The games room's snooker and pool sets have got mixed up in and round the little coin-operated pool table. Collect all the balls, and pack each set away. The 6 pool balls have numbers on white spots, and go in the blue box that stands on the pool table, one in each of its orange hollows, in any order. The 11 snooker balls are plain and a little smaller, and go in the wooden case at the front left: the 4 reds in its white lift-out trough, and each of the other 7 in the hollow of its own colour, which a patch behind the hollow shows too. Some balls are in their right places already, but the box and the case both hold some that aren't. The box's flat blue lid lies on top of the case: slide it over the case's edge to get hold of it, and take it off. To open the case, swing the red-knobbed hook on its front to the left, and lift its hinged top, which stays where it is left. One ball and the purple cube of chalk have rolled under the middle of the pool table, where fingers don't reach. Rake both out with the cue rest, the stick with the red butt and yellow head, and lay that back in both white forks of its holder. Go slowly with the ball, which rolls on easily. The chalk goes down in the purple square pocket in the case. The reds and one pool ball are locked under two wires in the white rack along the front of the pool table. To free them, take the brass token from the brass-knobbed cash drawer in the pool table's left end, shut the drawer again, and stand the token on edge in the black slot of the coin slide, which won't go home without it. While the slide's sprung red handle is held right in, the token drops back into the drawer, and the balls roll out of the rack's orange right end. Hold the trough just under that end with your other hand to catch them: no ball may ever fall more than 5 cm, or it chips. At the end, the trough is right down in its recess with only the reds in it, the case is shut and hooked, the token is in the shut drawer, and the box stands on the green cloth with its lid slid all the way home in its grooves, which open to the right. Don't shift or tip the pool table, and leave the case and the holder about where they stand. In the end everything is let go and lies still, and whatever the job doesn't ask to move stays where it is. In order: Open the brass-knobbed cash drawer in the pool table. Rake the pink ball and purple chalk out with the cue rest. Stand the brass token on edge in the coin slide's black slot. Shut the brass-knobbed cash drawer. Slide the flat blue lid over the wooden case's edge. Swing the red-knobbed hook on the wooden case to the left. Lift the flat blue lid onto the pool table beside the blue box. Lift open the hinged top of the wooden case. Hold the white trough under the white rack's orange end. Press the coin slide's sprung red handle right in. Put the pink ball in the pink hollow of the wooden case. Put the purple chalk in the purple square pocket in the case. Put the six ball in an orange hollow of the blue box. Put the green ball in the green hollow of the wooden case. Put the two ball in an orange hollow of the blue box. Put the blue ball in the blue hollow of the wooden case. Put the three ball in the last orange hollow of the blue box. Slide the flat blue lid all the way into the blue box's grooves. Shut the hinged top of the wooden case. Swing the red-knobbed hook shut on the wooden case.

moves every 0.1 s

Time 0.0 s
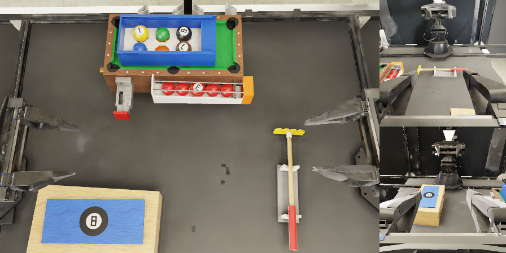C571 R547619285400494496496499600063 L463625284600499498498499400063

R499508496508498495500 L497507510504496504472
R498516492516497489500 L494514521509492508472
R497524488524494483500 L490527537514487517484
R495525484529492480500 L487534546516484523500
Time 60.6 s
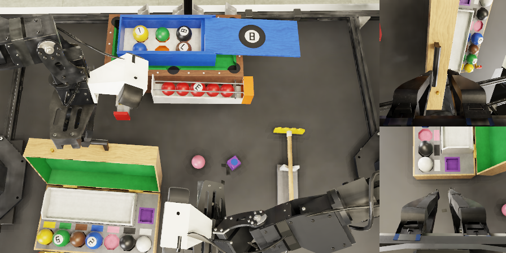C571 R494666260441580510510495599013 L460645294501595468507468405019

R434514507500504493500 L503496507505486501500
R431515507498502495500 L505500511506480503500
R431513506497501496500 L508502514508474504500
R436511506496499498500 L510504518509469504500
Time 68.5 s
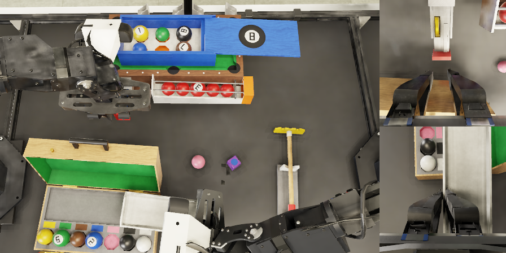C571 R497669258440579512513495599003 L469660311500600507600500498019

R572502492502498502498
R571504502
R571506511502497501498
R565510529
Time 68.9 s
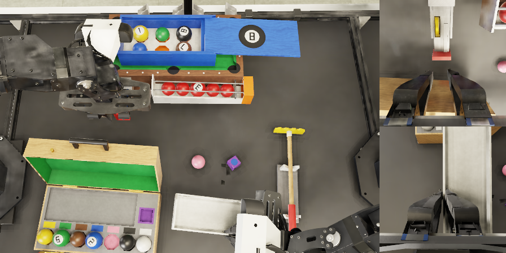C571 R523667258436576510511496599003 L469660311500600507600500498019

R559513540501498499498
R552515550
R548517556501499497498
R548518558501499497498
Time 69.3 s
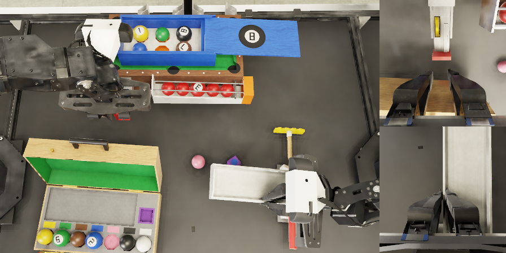C571 R540668274434575508507496600003 L469660311500600507600500498019

R548519557500500497498
R547520554499501496498
R533518536498502496498
R529518528496503495498
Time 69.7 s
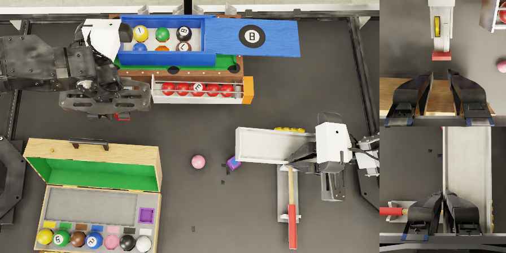C571 R551669290433574509506494600003 L469660311500600507600500498019

R525516519496501496498
R529518527496504495498
R526517524495504496498
R531518530494504496498
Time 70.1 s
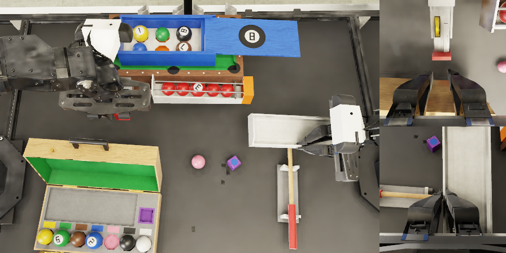C571 R560671300434574508501491600003 L469660311500600507600500498019

R525516521493503497498
R523516525492505498498
R521519526492502497498
R512525529492503497498
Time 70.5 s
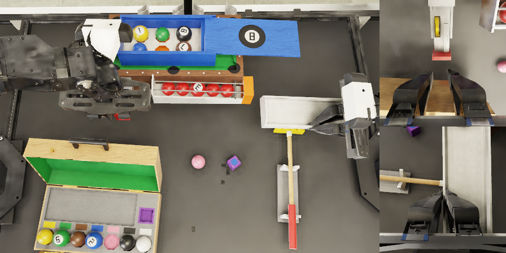C571 R566673310434575508501490599003 L469660311500600507600500498019

R501527525491504498498
R491525518492502499498
R489524517493502498498
R494518510494503498498
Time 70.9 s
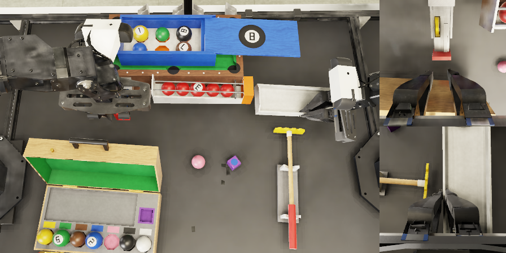C571 R565679320435575507503492600003 L469660311500600507600500498019

R498513502494503498498
R500509497495501499498
R501509495495500499498
R502509495495501498498
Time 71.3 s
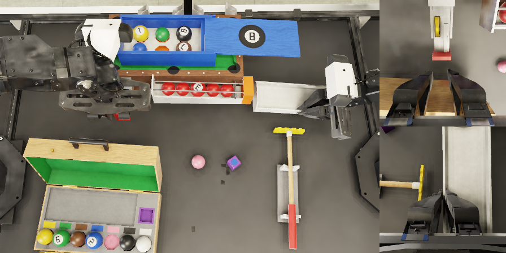C571 R564680321435575507504493600003 L469660311500600507600500498019

R502509495495501498498
R502507495496500499498
R501505496
R501502498
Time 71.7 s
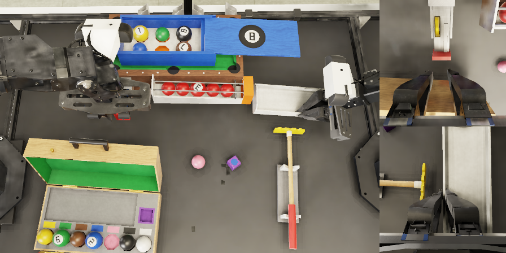C571 R564682321435576505504497600003 L469660311500600507600500498019

R501502498
R501501498
R501502498
R501501499
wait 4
R498500500
R495500501
R493499502499499500498
R490497503
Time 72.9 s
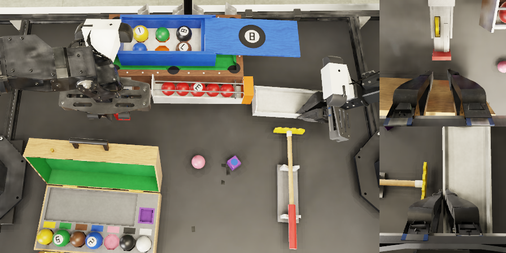C571 R564683320436577504504499600003 L469660311500600507600500498019

R491495504
R493495503
R495496502
R496497502
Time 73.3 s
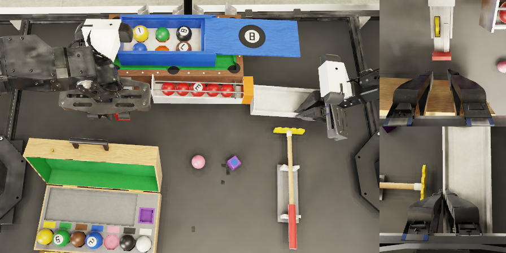C571 R563682321436577503504499600003 L469660311500600507600500498019

R495496502
R496497502
R498498501
hold
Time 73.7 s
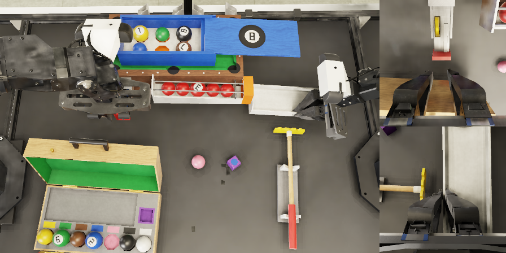C571 R562682321436577503503498600003 L469660311500600507600500498019

hold
hold
L500507498500499500481
L501514496500499500481
L501520496500500500493
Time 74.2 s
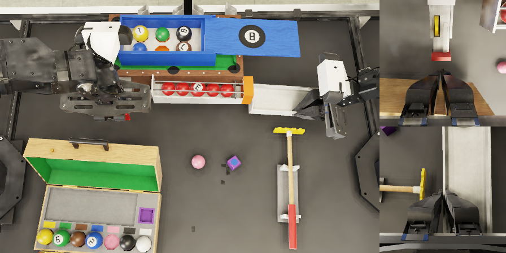C571 R562682321436576503503498600003 L469662310501600507600499499000

L500524497
L500518507
L500510516
L500505523
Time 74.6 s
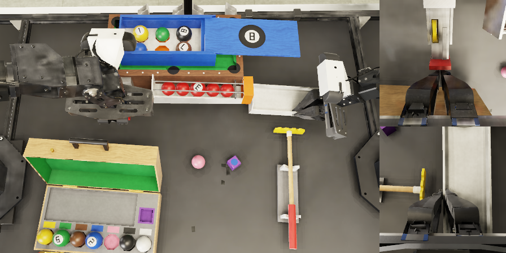C571 R562682321436576503503498600003 L469667312500600507600500498000

L500503527
L501501529
L502500530
L502499529
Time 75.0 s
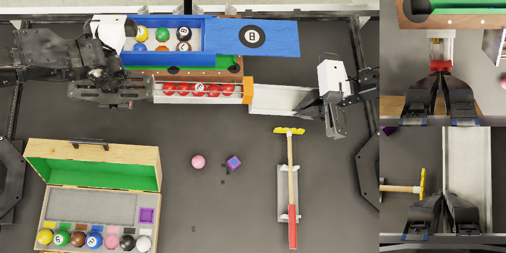C571 R562682321436576503503498600003 L469667319500600507600500498000

L502500527
L501500523
L501499521
L501499515
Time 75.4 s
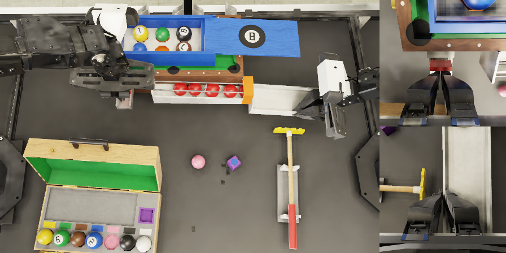C571 R562682321436576503503498600003 L469667324500600506600500498000

L501499511
L501499509
L501499508
L500500507
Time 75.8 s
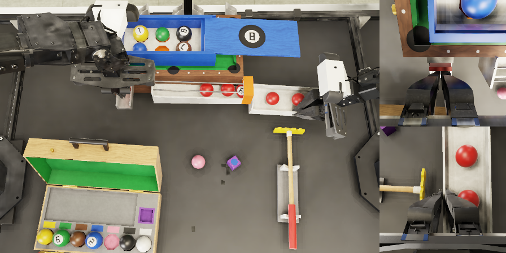C571 R562682321436576503503498600003 L469667326500600506600500498000

L500500504
L500500503
L500500502
hold
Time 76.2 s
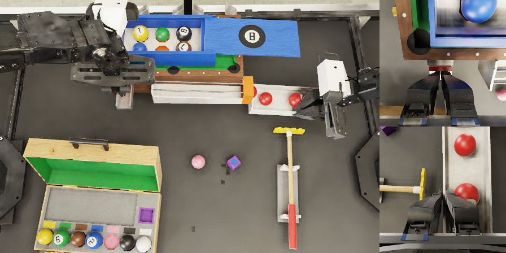C571 R562682321436576503503498600003 L469667327500600507600500499000

hold
hold
hold
hold
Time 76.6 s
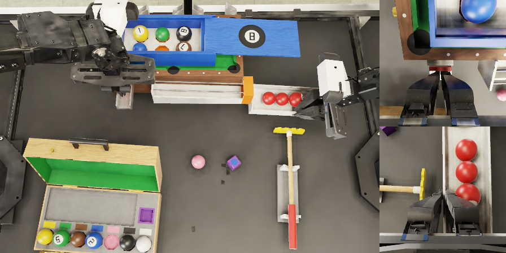C571 R562682321436576503503498600003 L469667327500600507600500499000

hold
R506497495 L500499491
R511495488 L499500482
R511488478 L499499472
R509483472 L498499466
